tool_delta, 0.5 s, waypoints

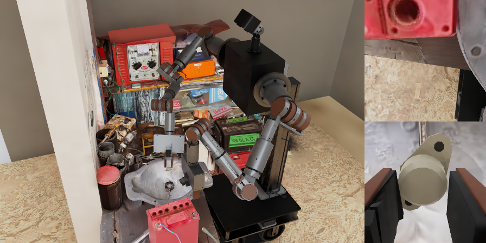R -65 1162 1333, -2 87 -50, -100 0 5, 24. L 42 1099 1103, 1 100 -1, -34 1 94, 72. Camera 1358, 0 56 83, 100 0 0

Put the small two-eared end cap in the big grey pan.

R487499523500500500476 L500500500500500500500
